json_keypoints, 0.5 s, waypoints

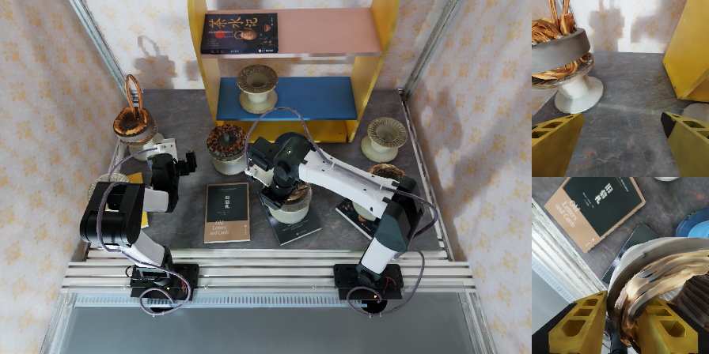R 186 -33 167, 5 12 -99, 83 -55 -2, 30. L 388 316 88, 91 15 -38, 16 -99 -1, 93. Camera -177 -13 949, 48 1 -87, 0 -100 -1
{"right": {"points": [179.9, -47.6, 286.3, 165.6, -19.2, 168.0, 207.3, -47.0, 166.8]}, "left": {"points": [278.8, 298.4, 133.5, 397.2, 260.4, 87.3, 379.6, 372.0, 88.8]}}

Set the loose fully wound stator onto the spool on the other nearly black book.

{"right": {"points": [177.9, -53.8, 273.0, 177.2, -35.9, 153.9, 193.5, -47.4, 153.8]}, "left": {"points": [278.8, 298.6, 133.6, 397.2, 260.7, 87.3, 379.6, 372.3, 88.9]}}
